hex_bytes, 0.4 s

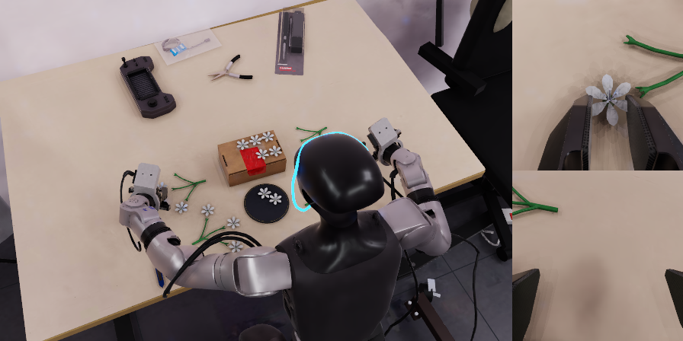R 286 1027 795, -45 40 80, 81 -20 55, 82. L -235 1050 649, 17 64 75, 98 -1 -21, 22. Camera 1070, 0 83 56, 100 0 0

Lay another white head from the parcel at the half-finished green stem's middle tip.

8008008008008008000007EC7FB80D800800800DB7
